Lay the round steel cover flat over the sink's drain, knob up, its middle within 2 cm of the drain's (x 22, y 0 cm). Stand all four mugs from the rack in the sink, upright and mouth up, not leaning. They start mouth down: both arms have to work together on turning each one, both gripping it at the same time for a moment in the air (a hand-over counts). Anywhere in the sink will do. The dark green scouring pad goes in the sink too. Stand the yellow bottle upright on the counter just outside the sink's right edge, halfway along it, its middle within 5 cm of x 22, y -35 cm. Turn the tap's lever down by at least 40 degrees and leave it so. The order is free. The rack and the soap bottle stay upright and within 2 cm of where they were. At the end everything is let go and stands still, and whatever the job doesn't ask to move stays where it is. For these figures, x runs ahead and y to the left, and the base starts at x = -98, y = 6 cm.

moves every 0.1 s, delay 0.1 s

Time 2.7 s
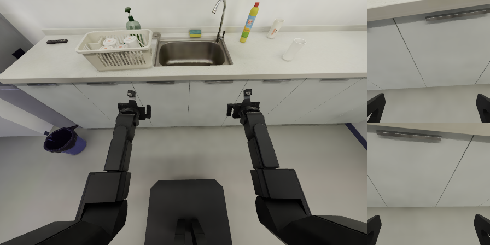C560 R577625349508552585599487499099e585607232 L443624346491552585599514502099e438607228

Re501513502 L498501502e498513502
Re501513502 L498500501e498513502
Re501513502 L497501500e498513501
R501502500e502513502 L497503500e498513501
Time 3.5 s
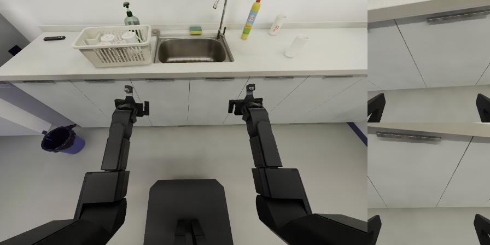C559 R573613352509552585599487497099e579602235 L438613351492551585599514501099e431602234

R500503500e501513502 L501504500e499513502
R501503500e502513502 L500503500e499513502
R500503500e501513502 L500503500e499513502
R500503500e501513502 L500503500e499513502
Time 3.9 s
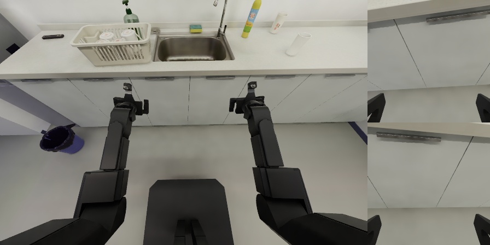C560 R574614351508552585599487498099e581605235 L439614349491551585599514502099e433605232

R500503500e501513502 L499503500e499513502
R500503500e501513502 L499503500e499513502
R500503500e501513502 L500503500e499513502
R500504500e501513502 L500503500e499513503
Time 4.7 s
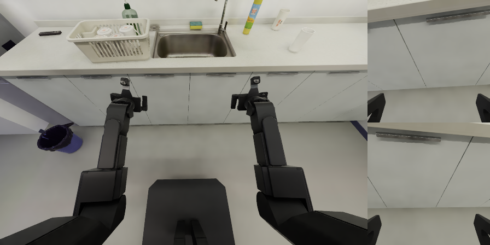C559 R572611353508552585599487498099e580608238 L438611350491551585599514502099e431608235

R500503500e501513503 L500504500e499513503
R500503500e501513503 L500503500e499513503
R500503500e501513503 L500503500e499513503
R500504500e501513503 L500503500e499513503
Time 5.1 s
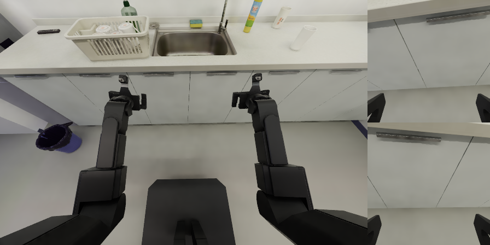C561 R571610352508552585599487498099e579610238 L437610350491551585599514502099e430610235

R500504500e501511502 L500503500e500511502
R500504500e501509502 L500503500e500509502
R500503499e501508502 L500503499e500508502
Re501507502 Le499507502
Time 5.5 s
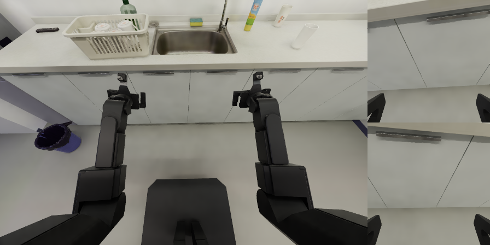C560 R573609353508552585599487498099e581611239 L438609350491551585599514502099e431611236

Re500507502 Le499507502
Re501507503 Le499507502
Re501507503 Le499507502
Re501507502 L500502499e499507502
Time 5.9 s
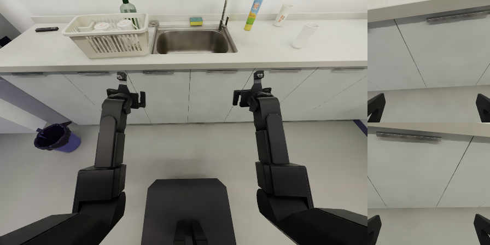C560 R573608353508552585599487498099e582611239 L439608350491551585599514502099e431611236

Re501507502 Le499507502
Re501507503 Le499507503
Re501507502 L500502500e500507502
Re501507502 Le500507503
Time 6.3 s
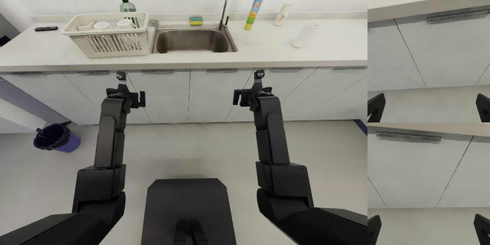C559 R571606354508552585599487498099e579609241 L436606352491551585599514501099e428609238

Re501507503 Le500507503
Re501507502 Le500507502
Re501507503 Le499507502
Re501507503 Le499507503
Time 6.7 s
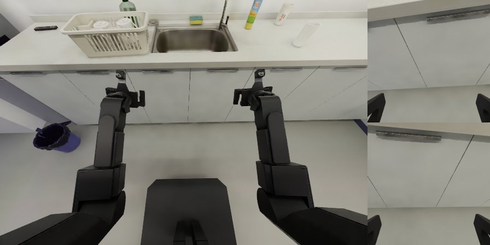C559 R571605354508552585599487498099e579609241 L436605352491551585599514502099e428609238

Re500507502 L501502499e499507502
Re500507502 Le499507503
Re501507503 Le499507503
Re501506502 Le499506502
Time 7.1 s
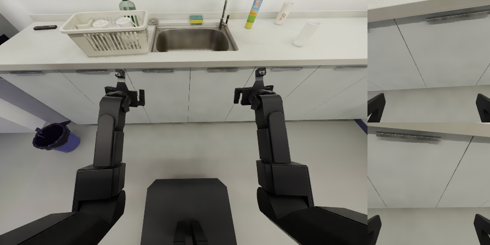C560 R574601353509552585599487497099e582606241 L440600351492551586599514501099e431606239

Re501505502 Le499505502
Re501505502 Le500505502
Re501505502 Le500505502
Re501505502 Le499505502
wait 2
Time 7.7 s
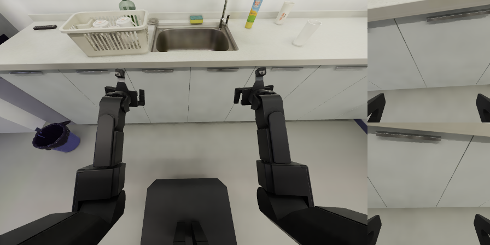C560 R574600353509552585599487497099e582605241 L440600351492551585599514501099e431606239

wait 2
R498481497497497500500 L500479500495503500500
R497461493493494501500 L501457500491507500500
R500440495496493499500 L497431505495508502500
R502438496498493499500 L494431504494507503500
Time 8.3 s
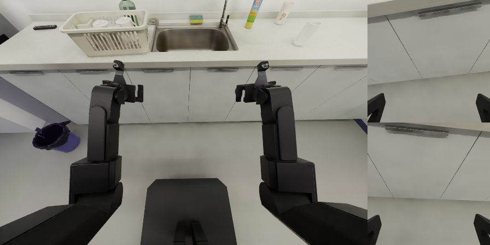C560 R573593350503561579599489505099e585603245 L441592350498562579599512492099e427602246

R500444494496493500500 L496439502493507502500
R501448493495494500500 L497441503492507502500
R500445495496493500500e580438532 L497441502492506502500e383385539
R500446494495493500500e612401528 L484445498490507512500e391364531
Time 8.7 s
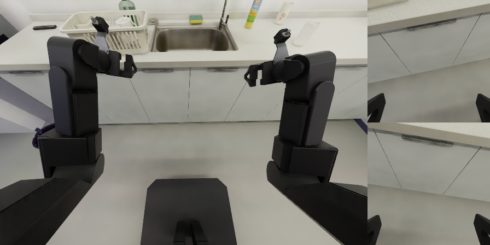C560 R570571348490567574599496517099e596593259 L443567351512571569598504480099e411584265

R511452489492493489500 L489445498490508510500
R503450491494492492500 L501447501491508505500
R490454492493490498500 L501451503489507503500e484408513
R495456492493492498500e525419510 L490449505489504504500e489408504
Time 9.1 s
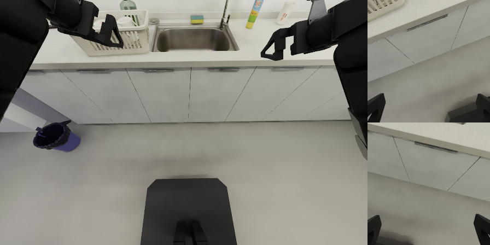C560 R571549344484574565596496529099e628554268 L444544349516582556593507464099e384538274

R504451494494494497500 L483445507490502504500
R505452495494495497500 L488447507490504502500
R502454497493495499500 L490448508489504502500
R503454497492495499500 L489446509489502502500e519415489
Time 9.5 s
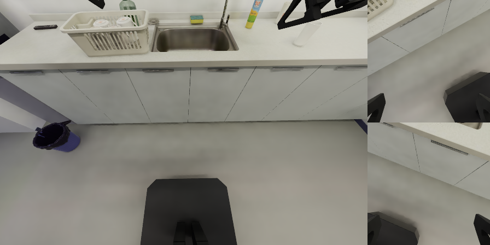C560 R568529340476581554591499542099e635526271 L444522348519590540588503452099e382505275

R508472501496499499500 L489466510495499502500
R509492505 L493489511500497502500
R505510504 L498509506
R503508504 L499509504
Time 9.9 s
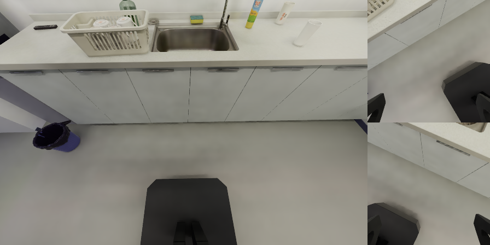C560 R568518338474583549589500546099e636511270 L441508348518592534587501450099e386486271

R503506504 L499509504
R502505502 L499509504
R501503501 L499507504
R500502501 L500503502
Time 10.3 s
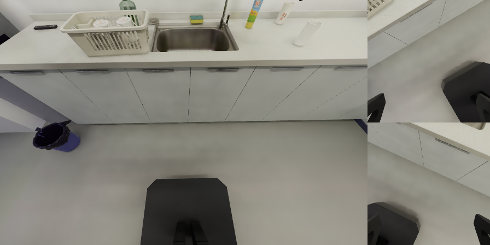C560 R569519339475584549589500545099e636511270 L440510349518593533587500451099e386486271

L501501502
L502501501
L502501501
L501502500
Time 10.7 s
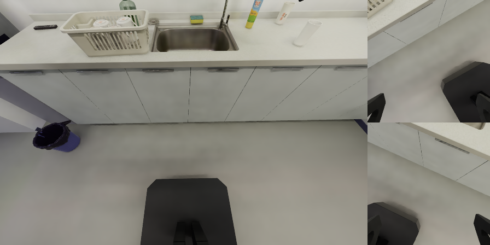C560 R569519339475584549590500545099e636512270 L441510350518593532587500451099e386486272

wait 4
B505501500
B510503500
B514504501
B518505501
B520506501
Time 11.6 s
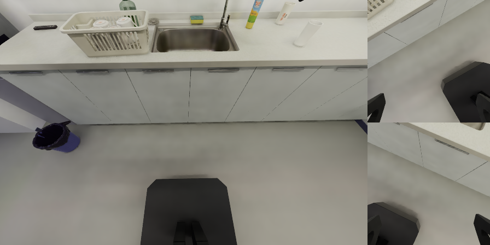C560 R569519340476584549590500544099e636512271 L441510350518593532587500451099e386486272

B520506500
B520507500
B520507500
B520507501
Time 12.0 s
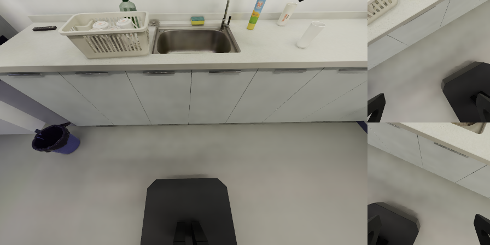C560 R568517335475584549589500545099e635509267 L440508345518593533588500452099e386484267

B520507501
B519506501
B519506500
B519506500
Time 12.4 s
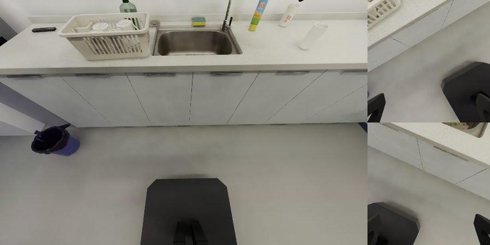C559 R569518333475584549589500545099e636510264 L440509343518593533587500451099e386484265

B519507501
B520507501
B520507501
B520507501
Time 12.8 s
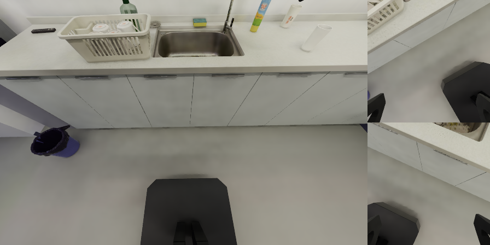C560 R563517337476584549590500544099e630509268 L435508348518593532587500451099e380483270

B520506501
B520506500
B520506500
B520507500
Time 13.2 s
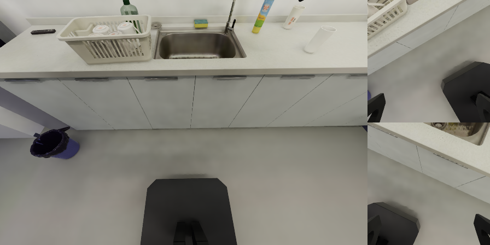C559 R568519339475584549589500545099e635511270 L439510348518593533588500452099e386485269

B519507501
B519507501
B519507501
B519506501
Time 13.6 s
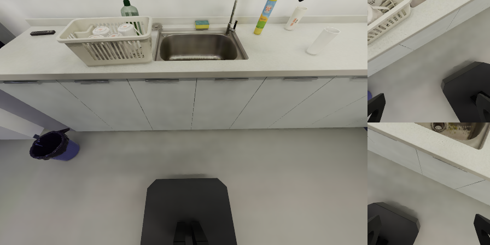C559 R567519338475584549589500545099e634511269 L438510348518593533587500451099e384485270

B520506501
B520506500
B520507500
B520507501
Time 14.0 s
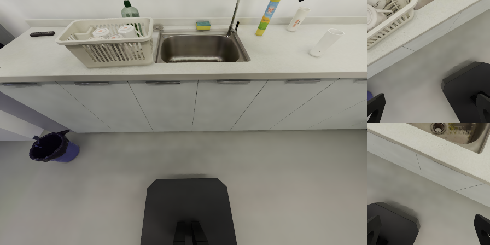C560 R569519340475584548589500546099e637512272 L440510348518593533588500453099e388486269

B520507501
B520507501
B520507501
B519506500
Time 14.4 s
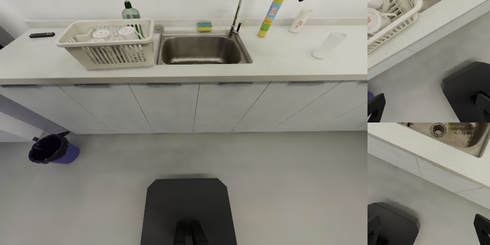C560 R569520340475584549590500545099e635512271 L440511350518593532587500451099e386486272

B519506501
B519506501
B519507500
B520507501
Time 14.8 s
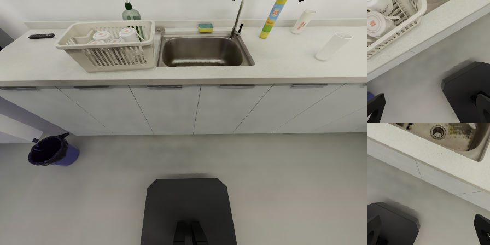C560 R568524340475584549589500545099e635517272 L440515349518593533588500452099e386491271

B520507501
B520507501
B520506501
B520506500
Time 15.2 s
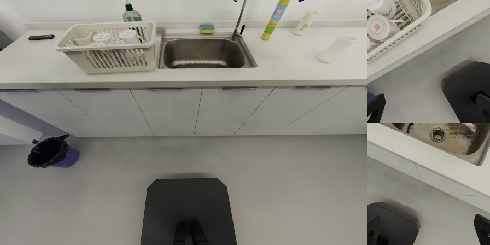C560 R568515337476584549590500544099e635507268 L440506348518593532587500451099e385482270

B520506500
B519507501
B519507501
B519507501
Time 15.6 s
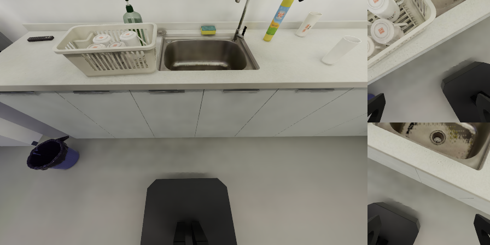C560 R567519337476584549590500543099e633511267 L439510348519593532587500450099e384486271

B520507500
B520506501
B520506501
B520506501
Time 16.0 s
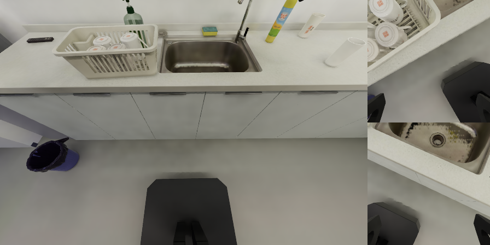C559 R569519338475584549590500545099e636511269 L440510348518593532587500451099e386486270

B520507500
B520507500
B519507501
B519507501
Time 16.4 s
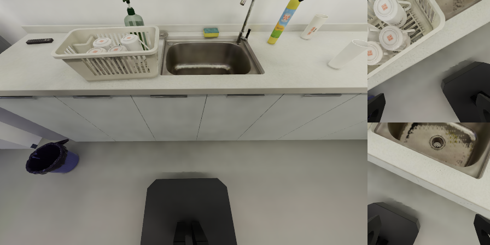C560 R569520340476584549590500544099e635512271 L440511350518593532587500451099e386487272

B519507501
B519506501
B520506500
B520506501
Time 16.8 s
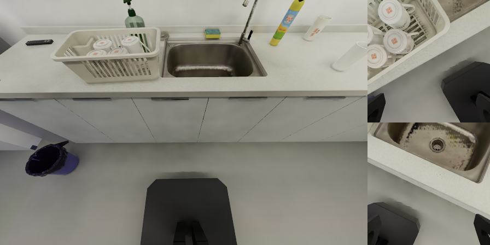C560 R570520338475584549590500545099e636512269 L441511348518593532587500451099e387486270

B520507501
B520507500
B520507500
B520507501
